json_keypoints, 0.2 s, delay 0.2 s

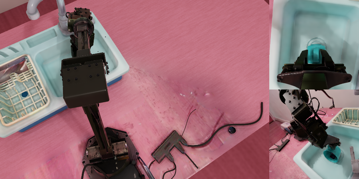R 297 -71 96, -5 30 -95, 99 10 -2, 26. Camera -123 2 723, 35 -23 -91, -55 -84 0
{"arm": {"points": [303.5, -107.5, 210.2, 274.8, -73.7, 96.4, 320.1, -68.9, 95.5]}}

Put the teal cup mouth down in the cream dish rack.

{"arm": {"points": [298.8, -65.7, 218.2, 275.3, -68.1, 98.4, 320.4, -62.8, 98.1]}}
